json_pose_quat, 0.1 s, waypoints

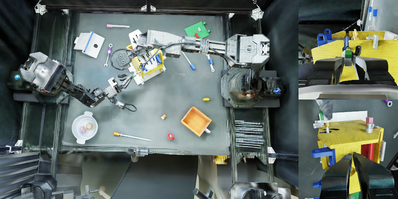R 79 28 228, 13 21 -97, 84 49 22, 0. L 27 67 134, 55 -84 1, 1 0 -100, 12. Camera -267 -11 1064, 19 0 -98, 2 -100 1
{"right": {"position": [0.079, 0.028, 0.228], "rotation": [0.004, 0.488, 0.864, 0.126], "gripper": 0.000}, "left": {"position": [0.027, 0.067, 0.134], "rotation": [0.205, -0.198, 0.676, -0.680], "gripper": 0.012}}

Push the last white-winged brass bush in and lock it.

{"right": {"position": [0.079, 0.026, 0.212], "rotation": [0.012, 0.490, 0.865, 0.110]}, "left": {"position": [0.031, 0.060, 0.133], "rotation": [0.209, -0.201, 0.674, -0.680], "gripper": 0.000}}
